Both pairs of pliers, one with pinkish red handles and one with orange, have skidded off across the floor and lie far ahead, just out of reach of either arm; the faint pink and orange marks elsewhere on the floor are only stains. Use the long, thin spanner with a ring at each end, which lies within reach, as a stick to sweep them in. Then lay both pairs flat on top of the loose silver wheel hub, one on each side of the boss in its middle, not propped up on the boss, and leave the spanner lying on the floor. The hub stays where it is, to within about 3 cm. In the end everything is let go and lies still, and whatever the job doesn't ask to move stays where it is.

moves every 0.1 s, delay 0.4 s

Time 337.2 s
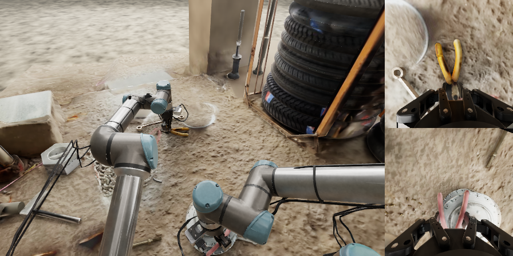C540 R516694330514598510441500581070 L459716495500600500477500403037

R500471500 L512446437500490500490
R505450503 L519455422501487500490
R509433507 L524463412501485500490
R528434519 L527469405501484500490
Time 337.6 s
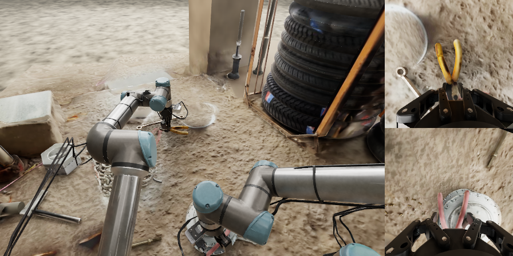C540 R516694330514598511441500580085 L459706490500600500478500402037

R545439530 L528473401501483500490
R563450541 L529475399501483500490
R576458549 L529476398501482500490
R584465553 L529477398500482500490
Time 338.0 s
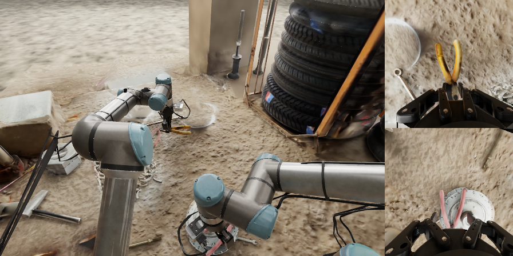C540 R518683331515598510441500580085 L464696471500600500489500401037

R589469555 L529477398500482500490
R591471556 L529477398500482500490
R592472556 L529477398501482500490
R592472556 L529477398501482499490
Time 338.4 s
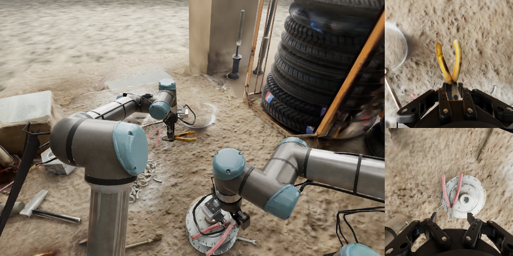C540 R530672340514598510441500581085 L470691450500600500502500400037

R592472556 L529477398501482499490
R586474552 L529478399501482499490
R581475549 L530479399500483499490
R566479540 L530484399500484500490
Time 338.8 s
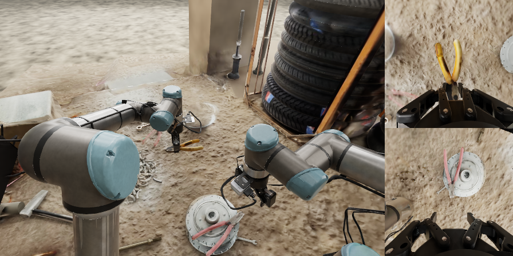C540 R551665354514598510441500581085 L477686426499600500517500401037

R553482532 L529488399500486500490
R536487521 L528496398500489500490
R522491513 L528503399500491500490
R512494507 L525509406500494500490
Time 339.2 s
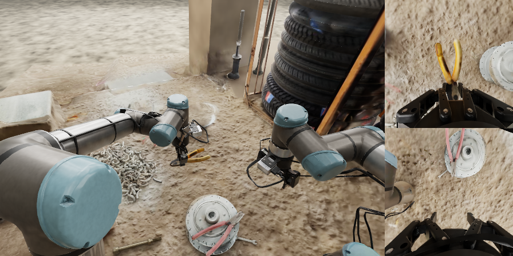C540 R574659368514598510441500581085 L486680398500600500533500406037

R506496503 L524513413501496500490
R503496501 L519513429
R502497500 L515512443
R501497500 L509508462
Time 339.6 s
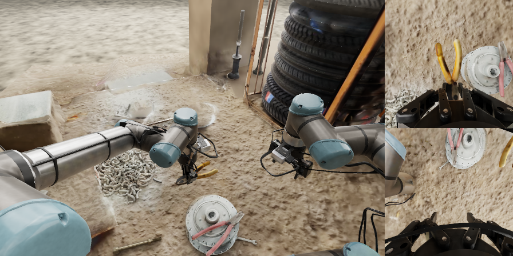C540 R582657373514598510441500581085 L493680374500600500542500409037

R501497500 L506504477
R501497500 L503502488
R501497500 L501500495
R500497500 L501499498
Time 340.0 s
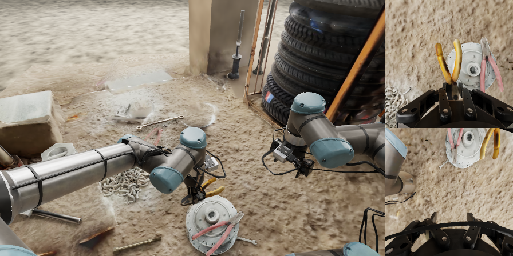C540 R583656374514598510441500581085 L497683359499600500543500410037

R500497500
hold
hold
hold
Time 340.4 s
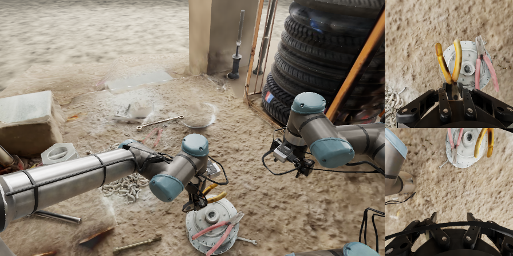C540 R583656374514598510441500581085 L498684355499600500543500410037

hold
hold
hold
hold
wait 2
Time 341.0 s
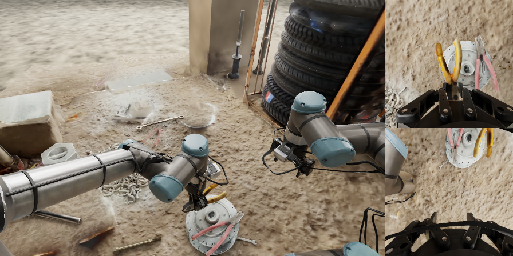C540 R583656374514598511441500581085 L498684354499600500543501410037

L500508500
L501515500
L501519500
L501522500
L501522500
L500521500
L500516500
L500511500
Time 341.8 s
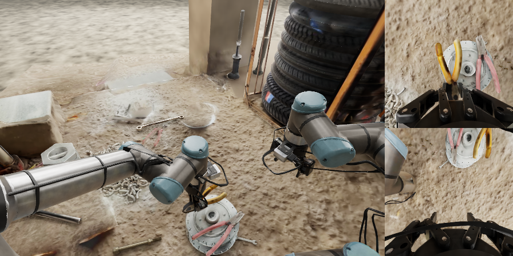C540 R583656374514598511441500581085 L498686355500600501543501410037

L500506500
L500504500
hold
hold
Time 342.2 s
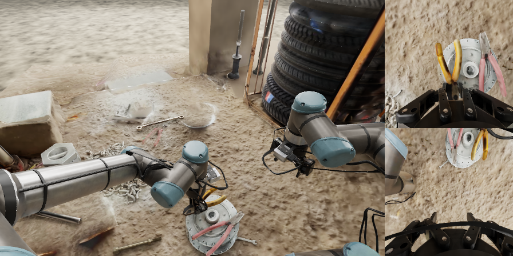C540 R583656374514598511441500581085 L499690355500600501543501410037

hold
hold
hold
L500499500499500500514
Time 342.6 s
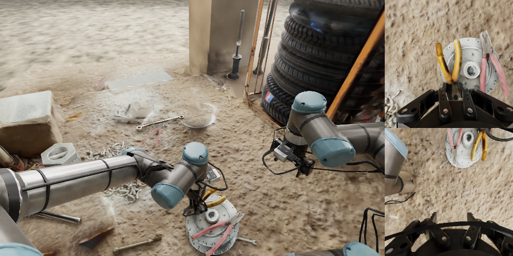C540 R583656374514598511441500581085 L499692355500600501543501410037

L500499500499500500514
L500499500499500500514
L500499501500500499514
L500487501500500499514
L499475501
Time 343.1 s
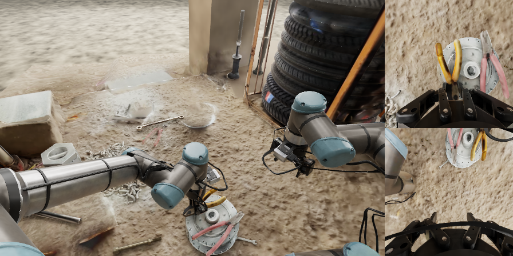C540 R583656374514598511441500581085 L498692354500600500543500410037

L496454502
L493437503
L480429509500500500517
L467426514500500500517
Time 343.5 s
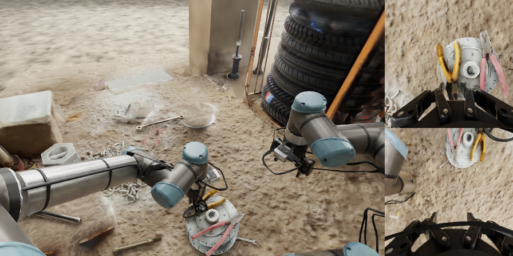C540 R583656374514598511441500581085 L499691354500600500543500410051

L457433519500500500531
L451441521501500500531
L455454519501500500529
L461464516501500500519
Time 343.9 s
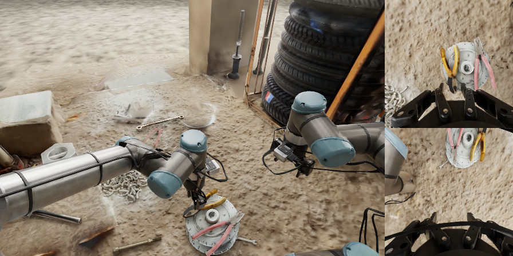C540 R583656374514598511441500581085 L497678355500600500543500410051

L473476511500500500513
L483485507500500500505
L491492504
L495496502
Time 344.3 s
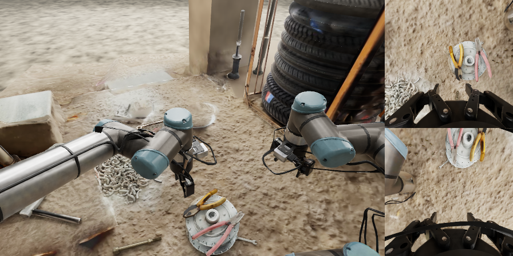C540 R583656374514598511441500581085 L485663361500600500543500410082

L498498501
hold
hold
hold
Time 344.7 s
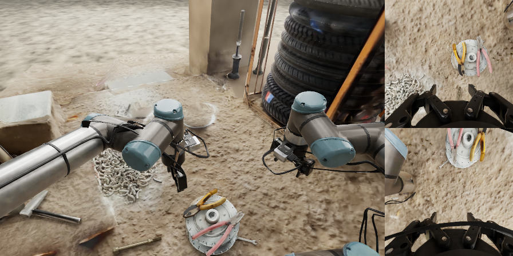C540 R583656374514598511441500581085 L481660362500600500543500410087

hold
hold
hold
hold
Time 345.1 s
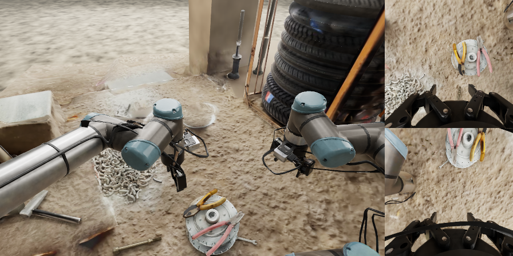C540 R583656374514598511441500581085 L481659362500600500543500410087

hold
hold
hold
hold
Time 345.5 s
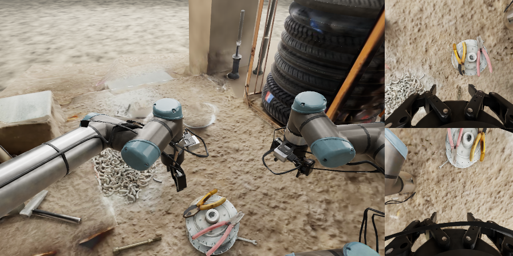C540 R583656374514598511441500581085 L481659362500600500543500410087

hold
hold
hold
hold
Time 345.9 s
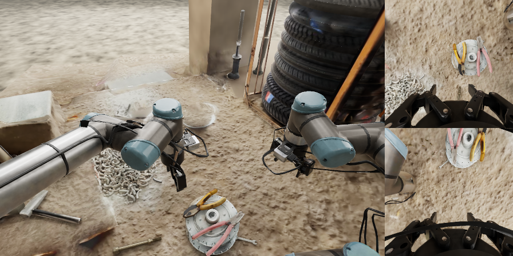C540 R583656374514598511441500581085 L481659362500600500543500410087

done
